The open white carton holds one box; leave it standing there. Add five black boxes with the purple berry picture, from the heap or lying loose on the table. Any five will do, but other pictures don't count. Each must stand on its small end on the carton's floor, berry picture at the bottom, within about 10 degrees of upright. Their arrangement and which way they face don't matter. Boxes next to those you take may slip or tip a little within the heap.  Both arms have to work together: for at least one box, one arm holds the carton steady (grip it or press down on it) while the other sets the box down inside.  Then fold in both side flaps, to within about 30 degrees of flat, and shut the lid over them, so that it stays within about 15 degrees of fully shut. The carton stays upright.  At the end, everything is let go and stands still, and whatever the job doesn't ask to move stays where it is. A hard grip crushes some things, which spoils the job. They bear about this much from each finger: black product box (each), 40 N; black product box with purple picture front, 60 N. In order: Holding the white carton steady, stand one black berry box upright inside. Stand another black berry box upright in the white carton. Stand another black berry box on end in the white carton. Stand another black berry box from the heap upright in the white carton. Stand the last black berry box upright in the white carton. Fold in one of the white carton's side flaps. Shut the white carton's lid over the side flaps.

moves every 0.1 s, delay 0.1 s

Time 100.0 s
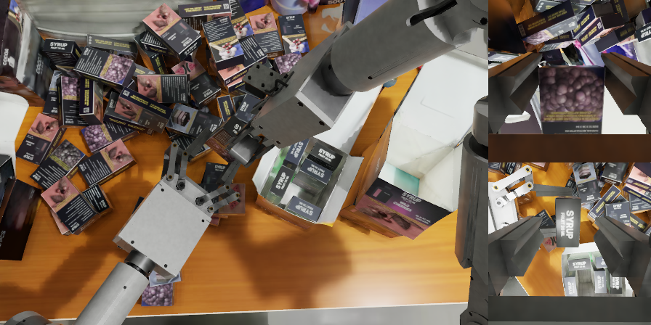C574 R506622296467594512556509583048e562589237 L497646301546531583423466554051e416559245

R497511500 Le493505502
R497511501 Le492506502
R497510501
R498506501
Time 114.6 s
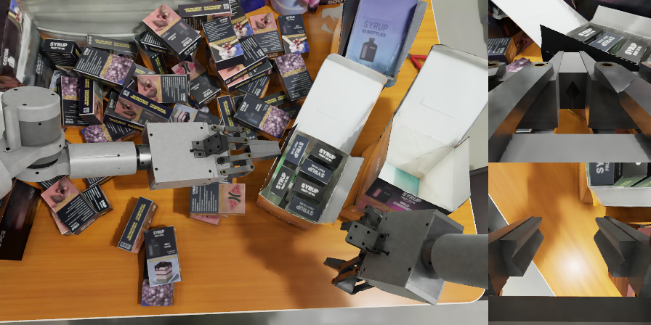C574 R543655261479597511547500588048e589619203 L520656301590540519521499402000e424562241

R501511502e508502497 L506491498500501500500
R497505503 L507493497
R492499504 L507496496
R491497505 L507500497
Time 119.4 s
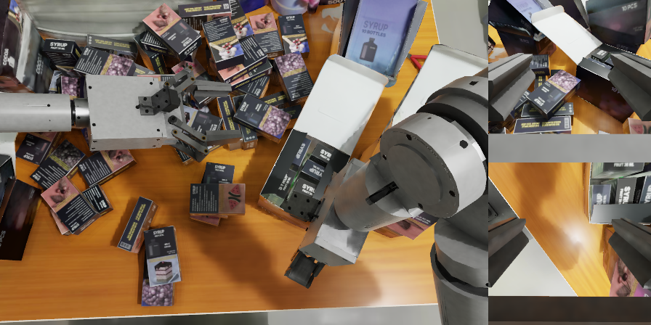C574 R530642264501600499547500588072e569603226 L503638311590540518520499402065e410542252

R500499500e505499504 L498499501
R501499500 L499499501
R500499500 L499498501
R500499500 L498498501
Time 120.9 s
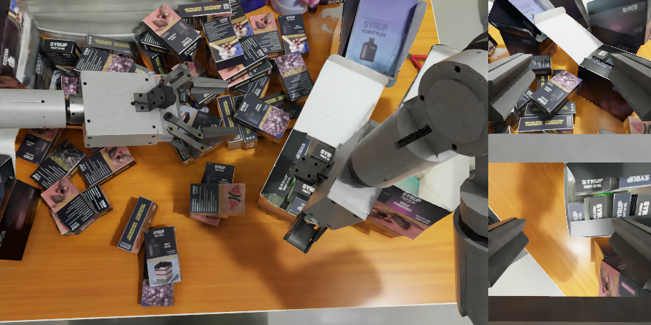C574 R529639278491600502556503583072e570599231 L502638311590540518520499402065e410541253

R514493583503518514500e503479520
R518497581502518514500e503477521
R518500576502517514500e504477520
R517500566503514514500e505478518
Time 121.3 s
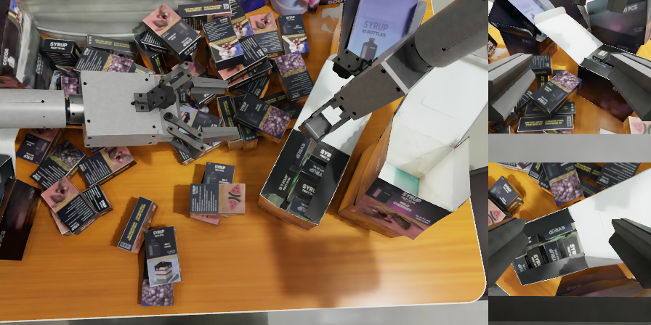C574 R536637312473596511574513566072e571591239 L502638311590540518520499402065e410541253

R514502554503511512500e506480516
R509503543502509510500e505482514
R504502530501506507500e504485510
R502501517501504504500e503491507
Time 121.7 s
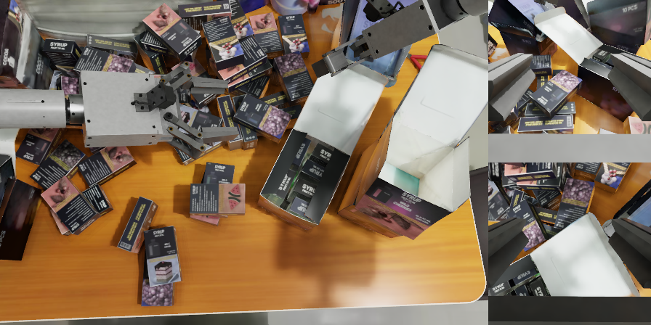C574 R541639334460590520580524555072e573583245 L502638311590540518520499402065e410541253

R501500506e501497502
hold
hold
hold
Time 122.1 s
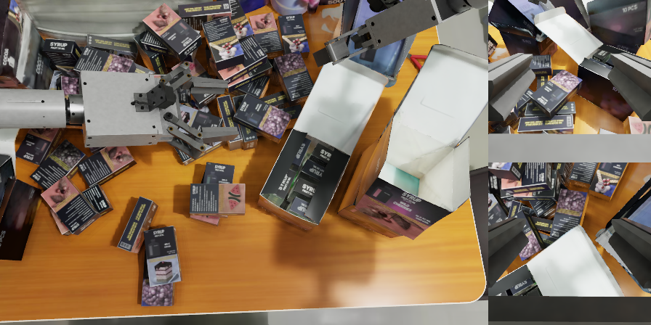C574 R542638337458588521581525553072e574581246 L502638311590540518520499402065e410541253

hold
R498505501
R496510501
R495511501
R495512502
R495512501
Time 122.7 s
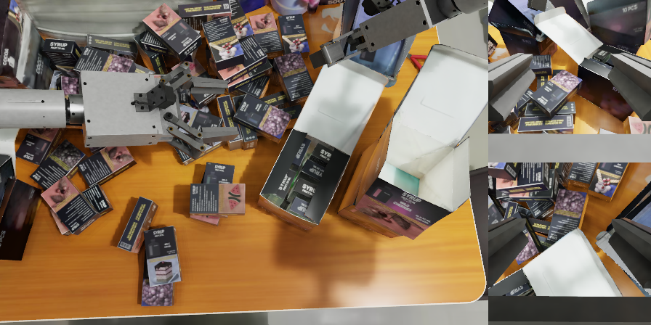C574 R541642338459588522581525553072e573581246 L502638311590540518520499402065e410541253

R495511501
R495512501
R495512502
R495510499
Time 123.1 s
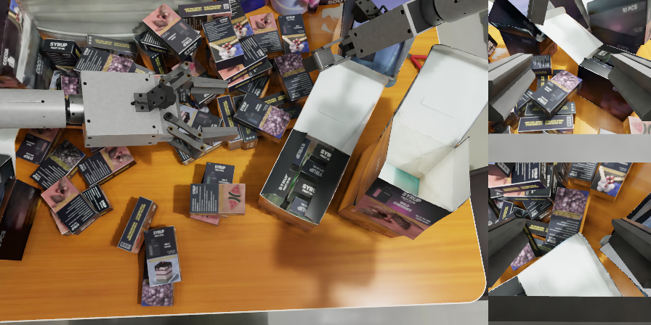C574 R539647339459588522581525553072e573582245 L502638311590540518520499402065e410541253

R494508496
R494502494
R495495493e499505496
R495492492e499505497
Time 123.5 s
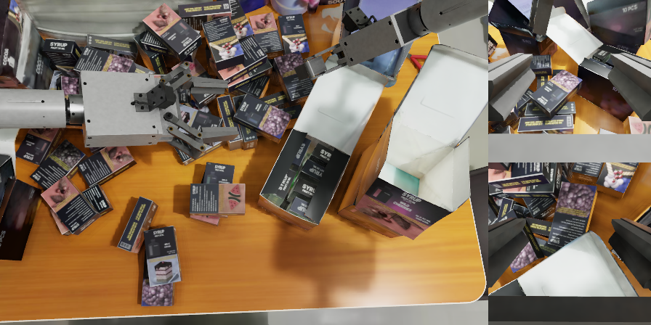C574 R536649337459588521581525553072e572584244 L502638311590540518520499402065e410541253

R494491493
R494492493
R493493492499500500500
R493493492
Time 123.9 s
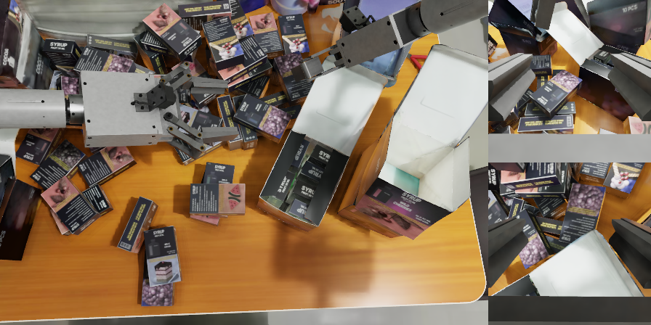C574 R534646334459588522581525553072e570585242 L502638311590540518520499402065e410541253

R494493492499500498500
R495493491499500497500
R496492491499500497500
R496492491499500497500
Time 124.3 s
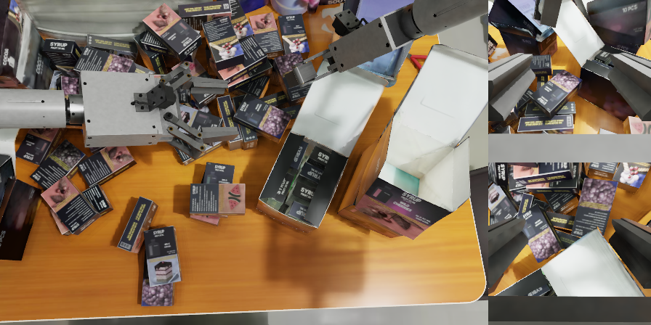C574 R531643330461590519582524552072e567586241 L502638311590540518520499402065e410541253

R496492491499500497500
R497493490498500497500
R497494490498500497500
R496494489498500496500
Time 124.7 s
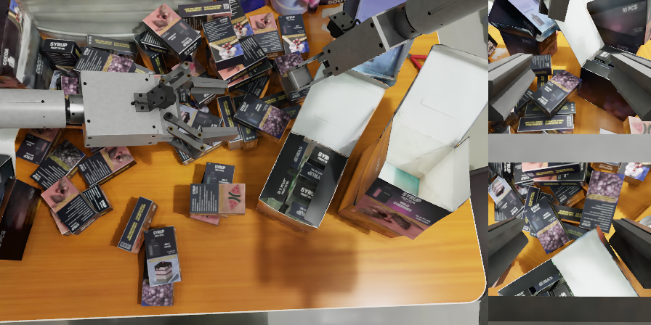C574 R530640326465592517583522552072e564585241 L502638311590540518520499402065e410541253

R496495489498500496500
R496495489499500497500e498502499
R496496489499500497500e499502498
R496497489498500496500
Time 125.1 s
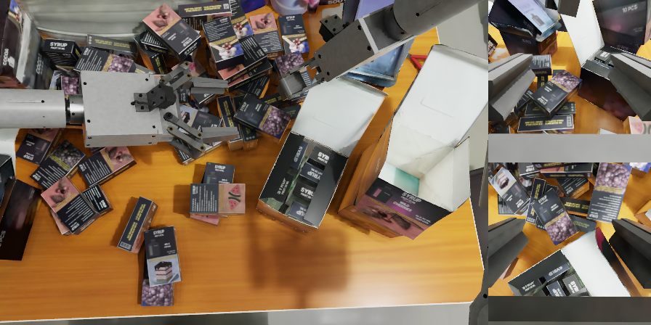C574 R528637321470594515584518551072e562585240 L502638311590540518520499402065e410541253

R496499488498500496500
R495499488498500496500
R495499488498500496500
R495499488498500496500
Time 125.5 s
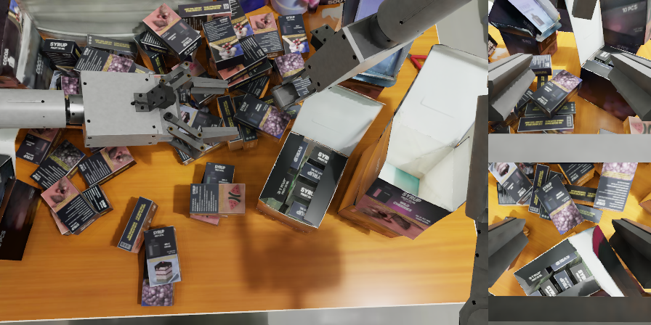C574 R527637316476596512585515550072e559584239 L502638311590540518520499402065e410541253

R495500487498500496500
R495499489498500496500
R495499489498500496500e498498501
R495501489498499495500e499499501
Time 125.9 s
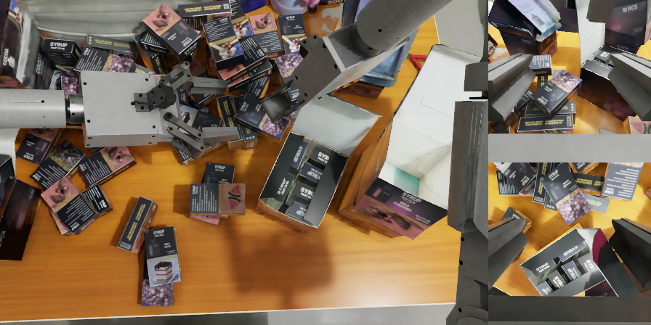C574 R524636312482598509586511549072e556584238 L502638311590540518520499402065e410541253

R496503489498499495500
R496505490498500496500
R495507490498500496500
R496507491498500496500
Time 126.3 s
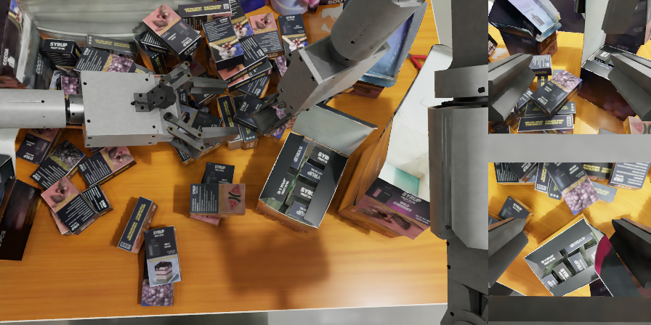C574 R523638307489599506586507550072e554583238 L502638311590540518520499402065e410541253

R496507491498500496500
R495508491498500495500
R495508491498500495500
R495507491498500496500e499499501
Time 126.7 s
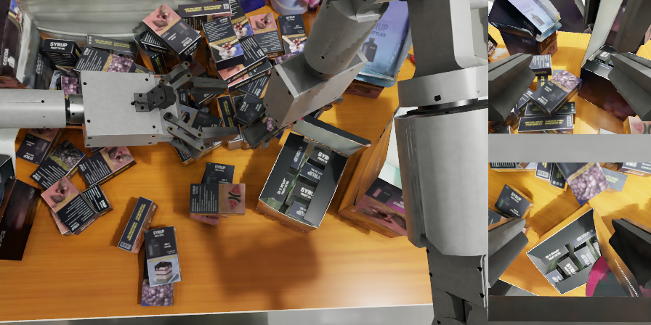C574 R521642303495600503587503549072e552582237 L502638311590540518520499402065e410541253

R496507491498500496500e500499501
R496508491
R497509492
R496510493
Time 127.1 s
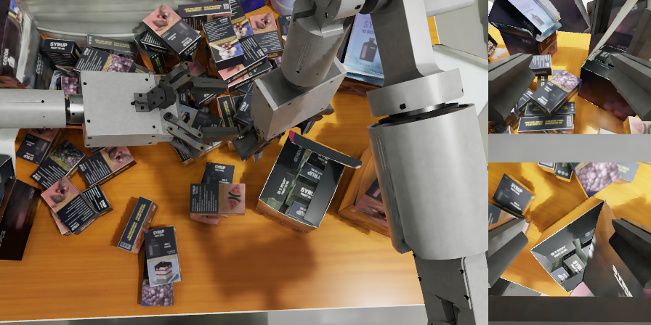C574 R519645299500600500587500550072e551582237 L502638311590540518520499402065e410541253

R496511493
R497510493
R497510493
R497511493
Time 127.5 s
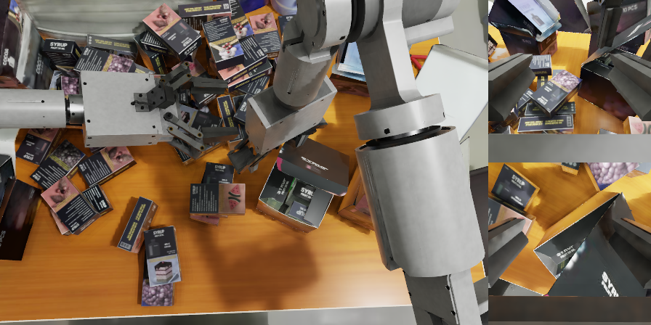C574 R517649296500600500587500550072e550586234 L502638311590540518520499402065e410541253

R497511493e505507498
R498511494e506506500
R498511495
R498512495
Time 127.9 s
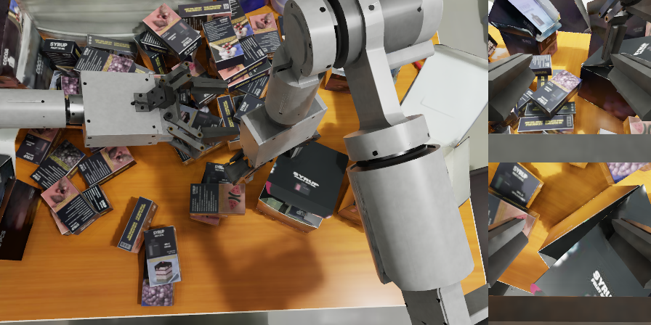C574 R516654293500600500587500550072e551589232 L502638311590540518520499402065e410541253

R498512495
R498512496
R498512496
R499501497
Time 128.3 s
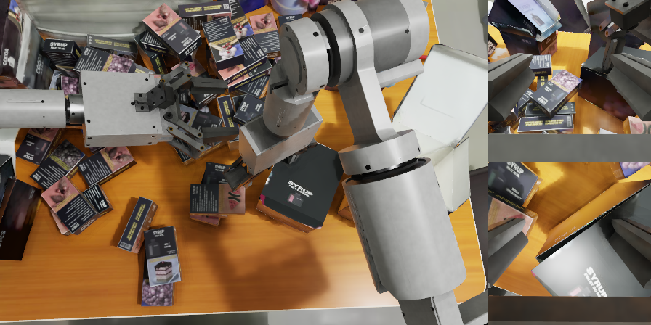C574 R516659292500600500587500549072e552591230 L502638311590540518520499402065e410541253

R499491499e503496507
R500488500e504495508
R500487501
R500487501
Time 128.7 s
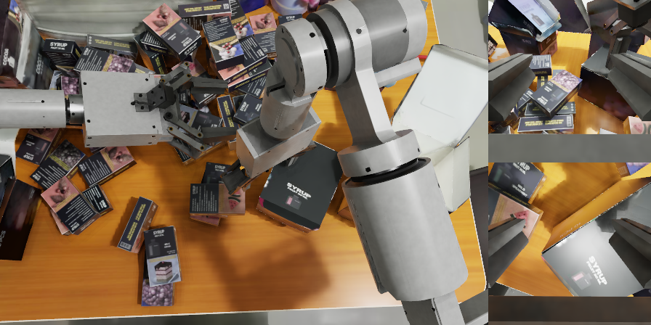C574 R515656291500600500587500550072e552591231 L502638311590540518520499402065e410541253

R499488500
R500488500
R500487500
R499487501
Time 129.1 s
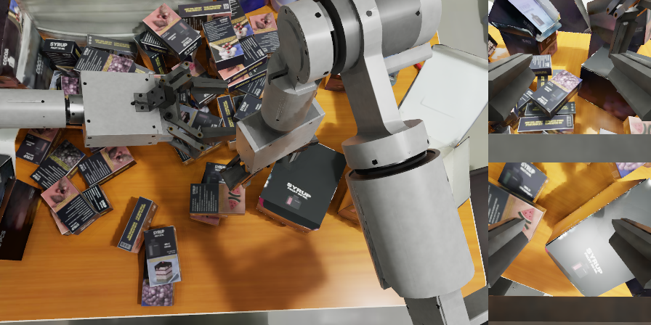C574 R515651291500600500587500550072e552589232 L502638311590540518520499402065e410541253

R499487501
R500493500
R500498500e504498504
Re504499504
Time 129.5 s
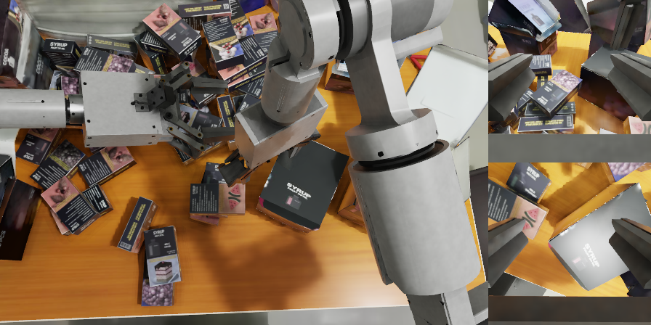C574 R514647292500600500587500550072e551587233 L502638311590540518520499402065e410541253

hold
hold
hold
hold
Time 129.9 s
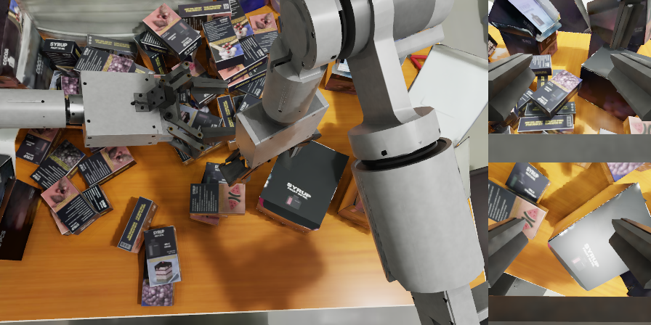C574 R515647292500600500587500550072e553588234 L502638311590540518520499402065e410541253

hold
hold
hold
hold
